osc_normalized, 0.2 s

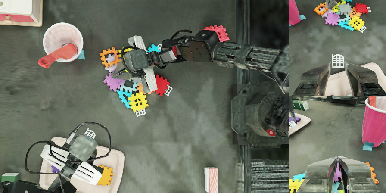R 107 -16 58, -26 81 -53, 95 30 0, 0. L -71 58 65, 52 -31 -80, -51 -86 1, 26. Camera 13 3 840, 4 -13 -99, 0 -99 13

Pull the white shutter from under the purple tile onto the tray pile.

[0.000, 0.000, 0.000, 0.000, 0.000, 0.000, 1.00, -0.179, 0.026, 0.021, 0.000, 0.002, 0.118, 0.08]
